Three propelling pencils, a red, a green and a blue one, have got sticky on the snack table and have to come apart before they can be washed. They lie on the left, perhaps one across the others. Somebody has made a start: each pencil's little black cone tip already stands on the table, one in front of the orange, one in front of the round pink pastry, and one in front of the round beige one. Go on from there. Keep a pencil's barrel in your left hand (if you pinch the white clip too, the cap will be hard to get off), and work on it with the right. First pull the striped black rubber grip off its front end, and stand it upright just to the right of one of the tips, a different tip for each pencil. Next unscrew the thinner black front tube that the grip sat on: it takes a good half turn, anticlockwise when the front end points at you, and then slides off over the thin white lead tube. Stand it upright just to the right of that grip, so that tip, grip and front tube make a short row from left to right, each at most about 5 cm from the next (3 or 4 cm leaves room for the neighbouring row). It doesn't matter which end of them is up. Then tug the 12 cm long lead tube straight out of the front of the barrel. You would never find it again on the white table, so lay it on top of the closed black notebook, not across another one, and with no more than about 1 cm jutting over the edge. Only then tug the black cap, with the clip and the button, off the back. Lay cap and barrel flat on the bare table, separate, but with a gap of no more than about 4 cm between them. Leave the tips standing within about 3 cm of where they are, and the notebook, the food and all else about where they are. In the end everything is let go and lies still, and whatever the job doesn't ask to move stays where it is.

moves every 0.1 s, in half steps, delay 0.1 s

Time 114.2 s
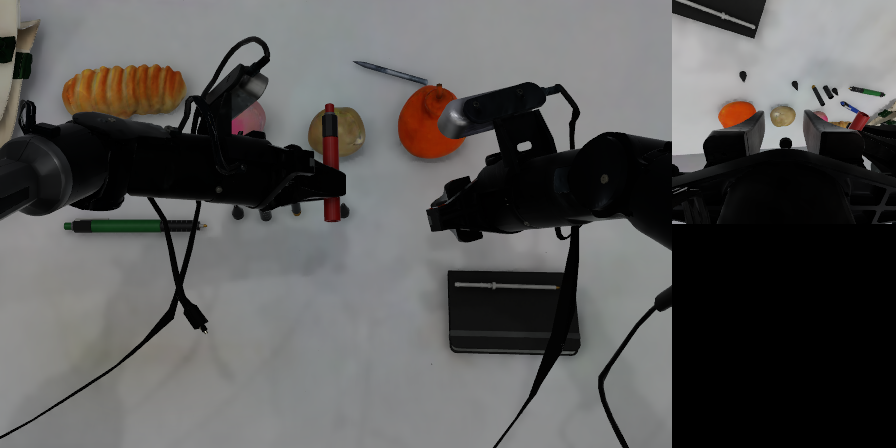C564 R526666338460585535411473463038 L500667343581556518441577526014

R478458505499526524500 L535506473516526503490
R482460505500524522500 L530510475514524503490
R483462503500520522500 L528512478514522503490
R483460503500522522500 L529512476514522503490
R486468502500516518500 L522510482510518503490
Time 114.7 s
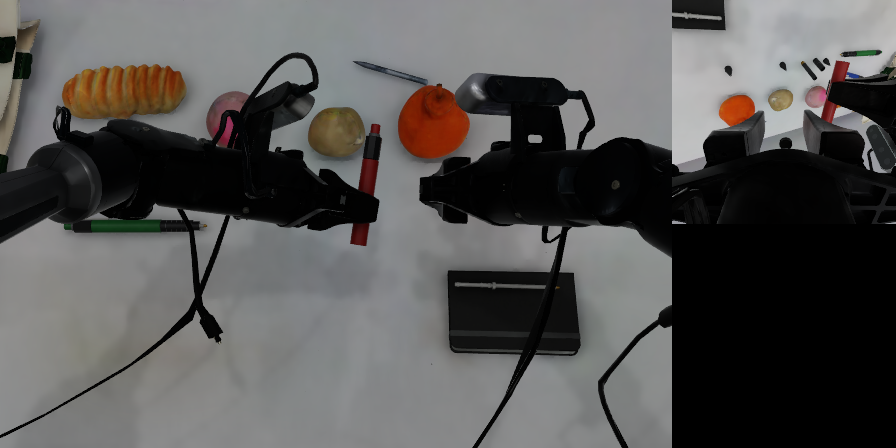C564 R524661339455579541411459481038 L507667336583555510447572545014

R486470502499514515500 L518510486508514502490
R488472501500512513500 L516510490506512501490
R488470501502512514500 L515510487508514502490
R488470501502512514500 L515510487506512501490
R488472501502512514500 L514510489506512501490
